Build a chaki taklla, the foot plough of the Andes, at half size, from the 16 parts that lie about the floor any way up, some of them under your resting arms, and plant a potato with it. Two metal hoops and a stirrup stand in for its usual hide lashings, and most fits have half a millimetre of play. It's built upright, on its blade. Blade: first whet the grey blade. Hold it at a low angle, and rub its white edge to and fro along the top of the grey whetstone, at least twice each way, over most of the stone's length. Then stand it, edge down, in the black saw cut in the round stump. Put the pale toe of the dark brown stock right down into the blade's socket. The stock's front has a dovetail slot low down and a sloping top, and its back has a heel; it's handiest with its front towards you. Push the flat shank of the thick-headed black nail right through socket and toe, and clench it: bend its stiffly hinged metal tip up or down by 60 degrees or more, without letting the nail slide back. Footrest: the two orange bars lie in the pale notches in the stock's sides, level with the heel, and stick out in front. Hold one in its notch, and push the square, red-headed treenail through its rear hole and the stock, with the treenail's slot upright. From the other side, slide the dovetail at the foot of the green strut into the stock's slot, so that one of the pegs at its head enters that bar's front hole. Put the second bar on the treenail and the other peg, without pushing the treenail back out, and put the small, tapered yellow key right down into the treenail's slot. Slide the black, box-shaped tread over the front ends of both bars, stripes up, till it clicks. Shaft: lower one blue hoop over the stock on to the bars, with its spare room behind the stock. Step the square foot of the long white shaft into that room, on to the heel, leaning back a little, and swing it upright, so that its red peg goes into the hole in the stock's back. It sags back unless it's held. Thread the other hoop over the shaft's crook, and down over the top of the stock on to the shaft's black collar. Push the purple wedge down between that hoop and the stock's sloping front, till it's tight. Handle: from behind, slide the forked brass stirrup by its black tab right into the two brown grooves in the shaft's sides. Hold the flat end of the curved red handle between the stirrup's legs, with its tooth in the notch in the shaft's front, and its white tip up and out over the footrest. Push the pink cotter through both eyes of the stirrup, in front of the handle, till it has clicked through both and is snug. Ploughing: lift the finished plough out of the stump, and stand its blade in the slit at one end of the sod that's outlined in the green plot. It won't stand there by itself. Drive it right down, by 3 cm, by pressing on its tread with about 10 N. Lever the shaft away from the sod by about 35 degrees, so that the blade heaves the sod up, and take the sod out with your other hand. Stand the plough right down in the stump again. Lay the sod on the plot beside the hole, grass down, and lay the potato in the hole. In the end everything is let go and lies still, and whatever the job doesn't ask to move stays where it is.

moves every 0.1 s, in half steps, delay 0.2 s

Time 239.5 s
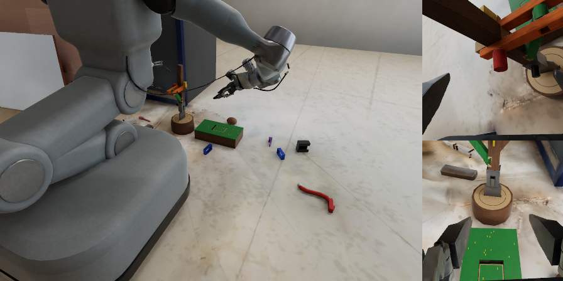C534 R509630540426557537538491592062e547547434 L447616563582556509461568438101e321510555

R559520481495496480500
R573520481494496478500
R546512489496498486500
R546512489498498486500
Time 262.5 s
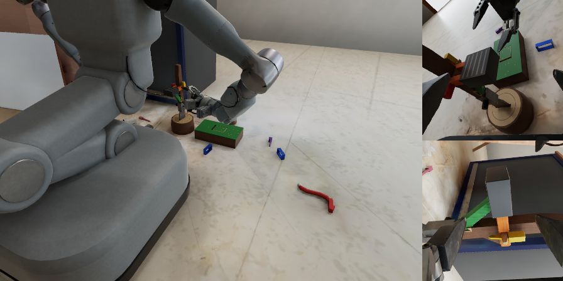C534 R465624536431502573502400505077e537557420 L432614536593537496473558423101e309514544

R560524476482508486500
R559522479482508486500
R560524478481508487500
R560524478481510489500
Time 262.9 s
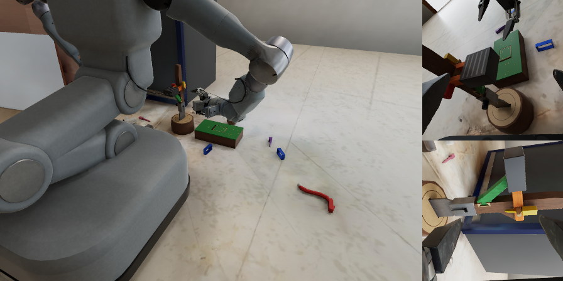C534 R477628532436517575494402517081e541548415 L432614536593537496473558423101e309514544

R558524477481510489500
R559526474481508487500
R559522479482508486500
R559522479482510486500e506468484
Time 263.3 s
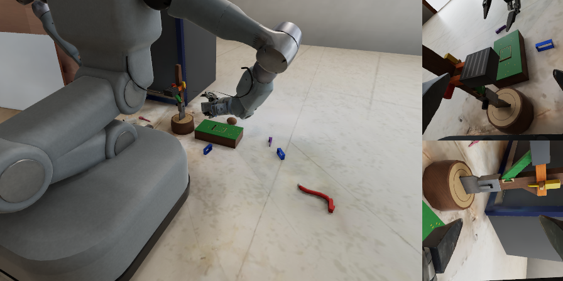C534 R490634528444533576486406531081e544540412 L432614536593537496473558423101e309514544

R560524476481510487500e504468485
R560524478482508486500
R561522480482508486500
R562524477481510487500
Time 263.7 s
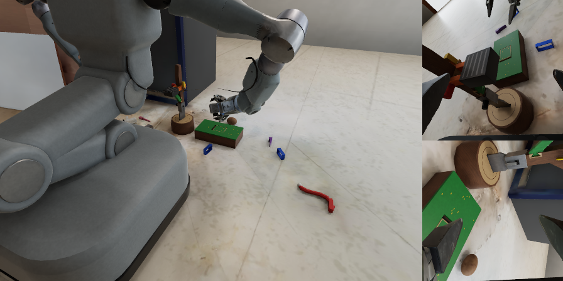C534 R503639524453549574479413544081e546532410 L432614536593537496473558423101e309514544

R561522480482510486500
R560522483482508486500
R562522482482508486500
R562520482482510486500
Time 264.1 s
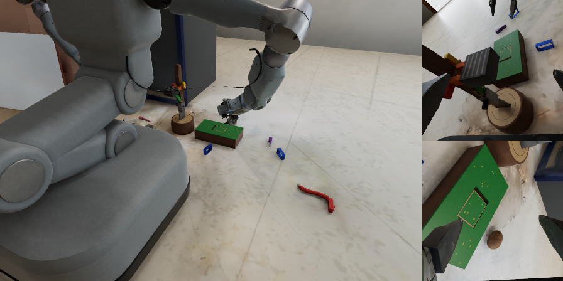C534 R516645519464563569474422558081e547527409 L432614536593537496473558423101e309514544

R563522479482510486500
R564522481482508486500
R562520482482510486500
R567522482482510486500
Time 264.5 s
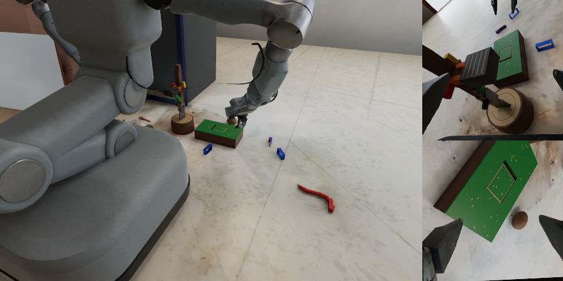C534 R529650515475575561471434569081e548524409 L432614536593537496473558423101e309514544

R566524480482510486500
R567522482482510486500
R562522482482510486500
R565524483482510486500
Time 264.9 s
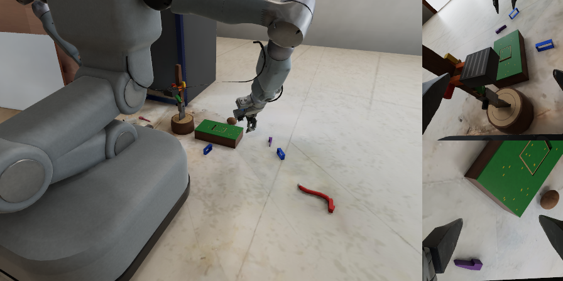C534 R542655510487585552470447579081e548524410 L432614536593537496473558423101e309514544

R563524484483510488500e495528503
R565524483482510486500e493532503
R565526478481510487500
R561526480483510488500
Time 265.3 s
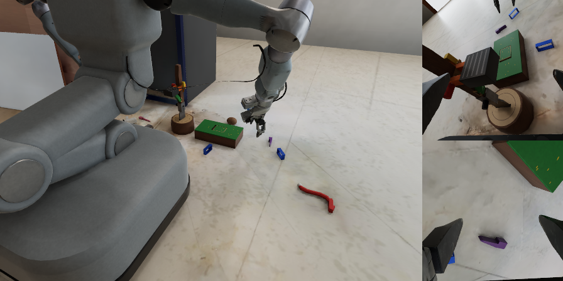C534 R556660506500591540471461588081e548528411 L432614536593537496473558423101e309514544

R566522484482510486500
R566524480480510485500
R562524482482510486500
R555524481486510489500
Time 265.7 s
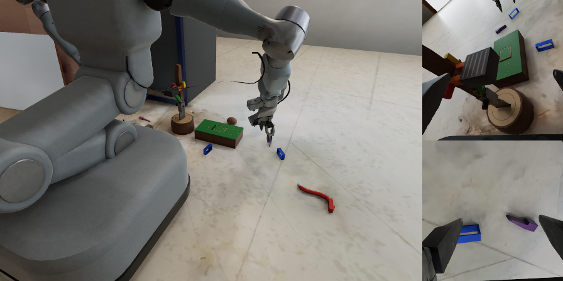C534 R569665501511596527474477594081e547534413 L432614536593537496473558423101e309514544

R547522482487508491500
R539516484489506492500
R530514488490504494500
R524512489491504495500
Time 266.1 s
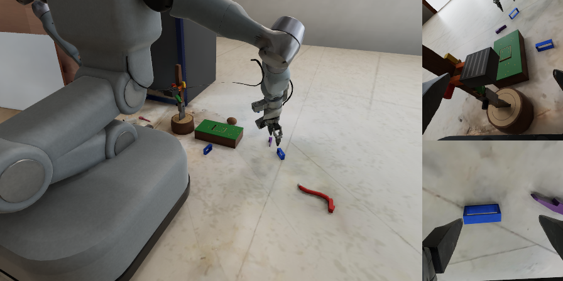C534 R579669498520597516478489597081e546540417 L432614536593537496473558423101e309514544

R517510494494502496500
R514510491
R509510491496502497500
R510510493495504498500
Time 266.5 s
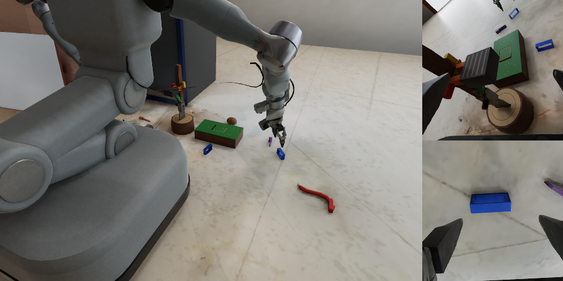C534 R585671496524596511480494598081e546542420 L432614536593537496473558423101e309514544

R509508496
R513508494496502497500
R508506494
R499506498
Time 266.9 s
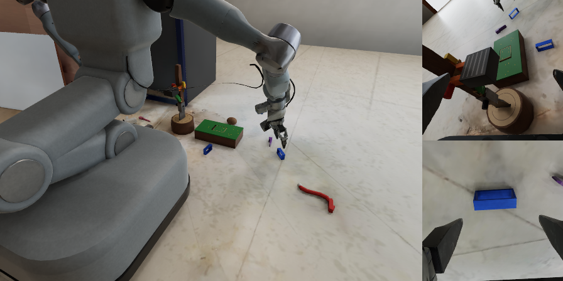C534 R587672495526596508482497598081e546544421 L432614536593537496473558423101e309514544

R499504498
R498504496
R496502497
R496502497
R498504496
R498504496
R498504496
R498504496
R498504496
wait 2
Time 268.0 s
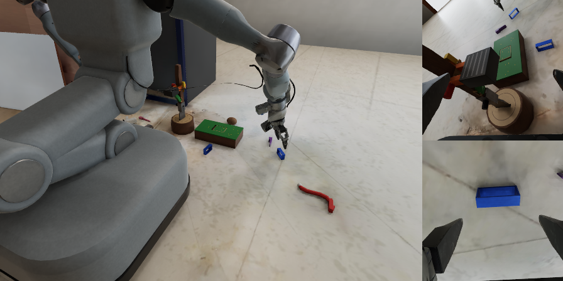C534 R588672495527596507483498598081e545545422 L432614536593537496473558423101e309514544

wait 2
R500526500
R500550500499498503500
R503562496
R514558498
R512534497
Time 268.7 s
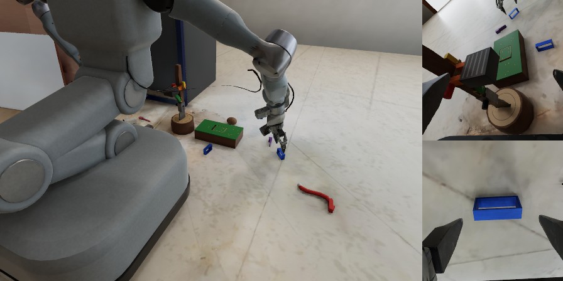C534 R587681495525596507481498598081e544549425 L432614536593537496473558423101e309514544

R509518496
R512514501
R505512502500500500460
R503504501500500500460
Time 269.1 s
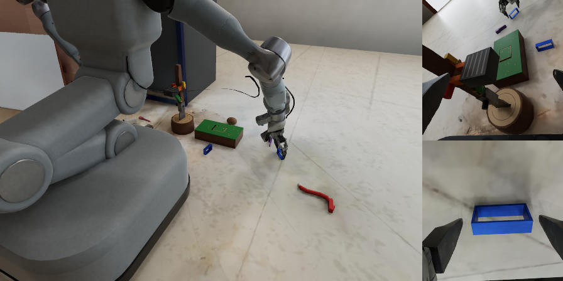C534 R589687495526596507482498598081e542553428 L432614536593537496473558423101e309514544

R503498501499500498460
R501498502500500500460
R501498502500500500460
R502498504500500500460
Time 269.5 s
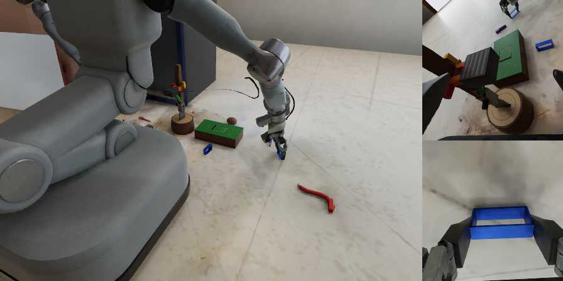C534 R589687495526596506481499598058e542554429 L432614536593537496473558423101e309514544

R502476504
R501454502
R504446503
R502450504
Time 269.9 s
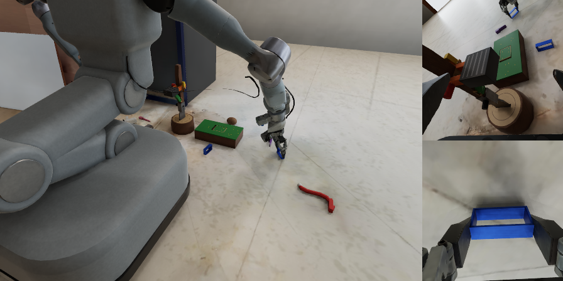C534 R589685495526596506481499598058e542553428 L432614536593537496473558423101e309514544

R497472504
R501488502
hold
hold
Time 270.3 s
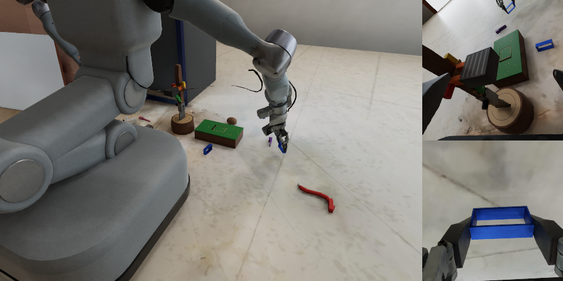C534 R589678495526596506481499598058e544548425 L432614536593537496473558423101e309514544

hold
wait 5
R477486513502504508490
R456470523502506514490
R436452541506506522490
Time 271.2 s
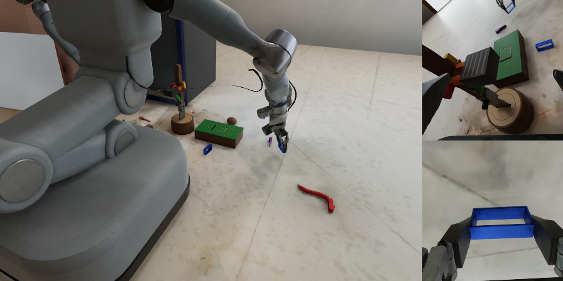C534 R588677495525597506482499598058e545547424 L432614536593537496473558423101e309514544

R422442550508508527490
R419438554508508527490
R418438552507506528490
R417438553507508528490
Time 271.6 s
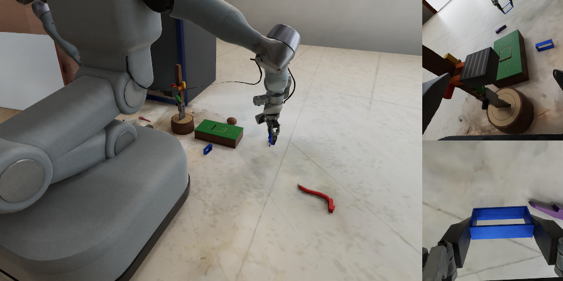C534 R572667503506599508491492599058e546544423 L432614536593537496473558423101e309514544

R418436552507508528490
R417438550507508528490
R420438551507508525490
R419438549507510525490
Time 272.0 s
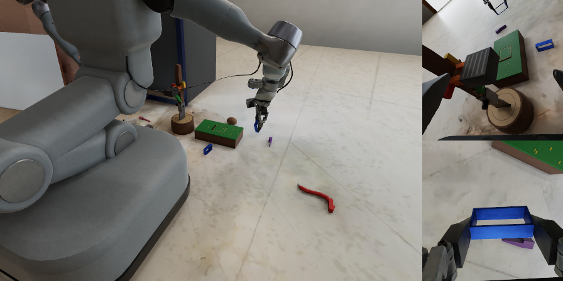C534 R556656511487598512499488599058e547543423 L432614536593537496473558423101e309514544

R417438550507510528490e495512503
R419438549507508528490e494516505
R413440550507508530490
R414442547507508528490
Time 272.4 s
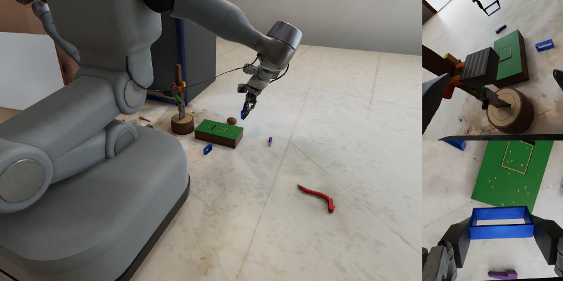C534 R539643520469593518509485598058e547543424 L432614536593537496473558423101e309514544

R415440549507510528490
R415438549507510528490
R415440549507508528490
R412440548507508528490
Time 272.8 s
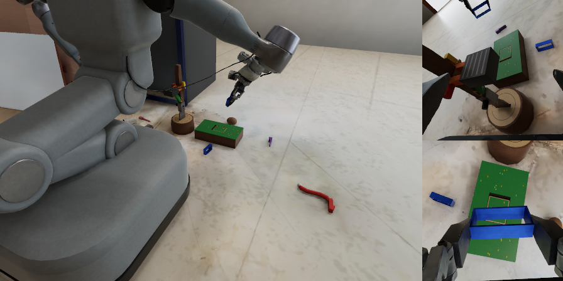C534 R521631530451584524520484597058e546546425 L432614536593537496473558423101e309514544

R414438547507510528490e497510512
R414438547507510530490e496510511
R413442545507508528490
R411442546507508528490
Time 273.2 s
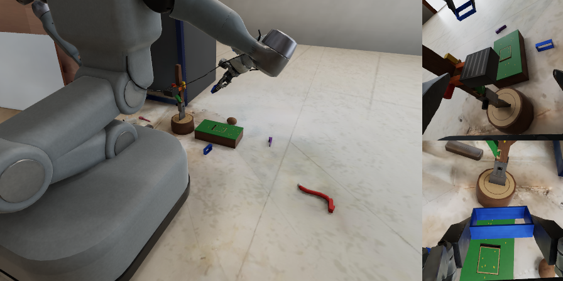C534 R503618539437571532531485594058e544549427 L432614536593537496473558423101e309514544

R414438547507510528490
R413440545507510528490
R413440545507508530490
R413440545507508530490
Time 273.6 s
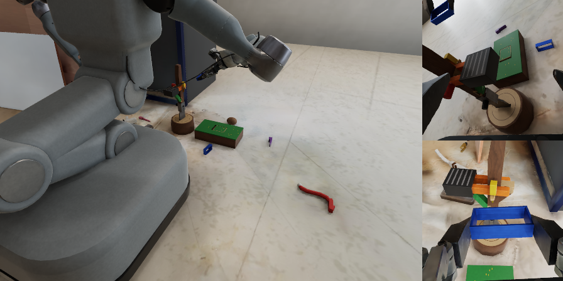C534 R486606549427555539541489591058e542554430 L432614536593537496473558423101e309514544

R413440545507510528490
R429452536504508522490
R449466524503504516490
R467476520503504512490
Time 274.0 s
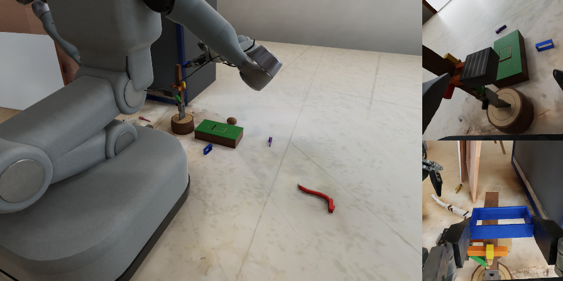C534 R468594558420538546548495587058e537562433 L432614536593537496473558423101e309514544

R472482515502504510490
R476486511502502508490
R484490508
R490500507502502504490
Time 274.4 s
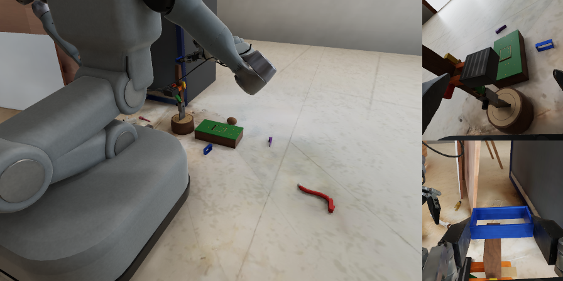C534 R462590561418530549551497586058e533566435 L432614536593537496473558423101e309514544

R493508508
R494514505
R494516505501502502490
R493516503e485514501
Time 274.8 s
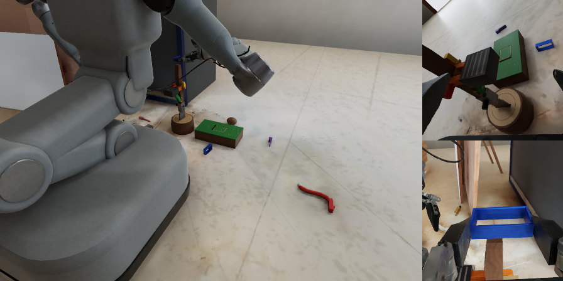C534 R460590562418528550551498586058e532567435 L432614536593537496473558423101e309514544

R493516503
R497506504
hold
hold
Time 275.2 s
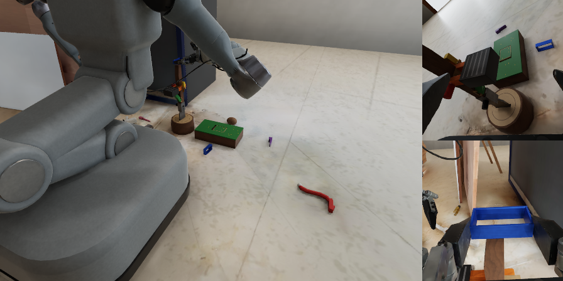C534 R459593563418528550552498585058e530569435 L432614536593537496473558423101e309514544

hold
R496504502
R494510501
R496510500
R497510499
R498510501
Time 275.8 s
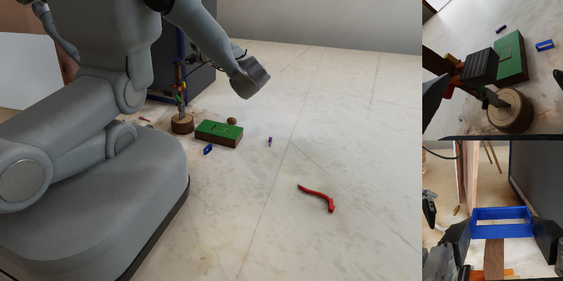C534 R458593563418527551552498585058e530570435 L432614536593537496473558423101e309514544

R498510501
R498510501
R498510501
R497510499
